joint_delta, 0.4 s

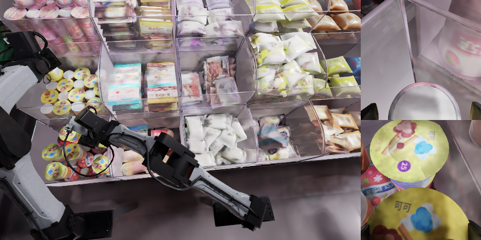R joints 57 161 131 -12 -14 -12, 336 321 20, 19 73 -65, 97 -25 0, 66. L joints 11 133 107 -12 -22 -16, 602 462 165, 65 50 -58, 62 -79 0, 68. Camera 83 -38 705, 39 -7 -92, -8 -100 4

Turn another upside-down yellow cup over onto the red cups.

R501502500493500502486 L500499482506501499499
